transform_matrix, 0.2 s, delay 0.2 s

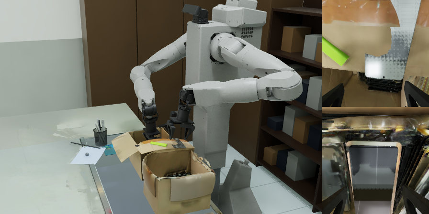R 424 142 133, -9 0 -100, 0 100 0, 71. L 374 362 267, 21 1 -98, -98 2 -21, 76. Camera 988 1747 974, -33 -88 -34, -93 36 0
right matrix: -0.996 0.003 -0.094 0.424 0.003 1.000 0.003 0.142 0.094 0.002 -0.996 0.133; gripper: 0.071
left matrix: -0.018 -0.977 0.210 0.374 -1.000 0.021 0.014 0.362 -0.018 -0.210 -0.978 0.267; gripper: 0.076

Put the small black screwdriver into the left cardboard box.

right matrix: -0.996 0.023 -0.082 0.430 0.022 1.000 0.014 0.145 0.082 0.012 -0.997 0.159; gripper: 0.072
left matrix: -0.007 -0.983 0.183 0.361 -1.000 0.007 -0.003 0.358 0.001 -0.183 -0.983 0.271
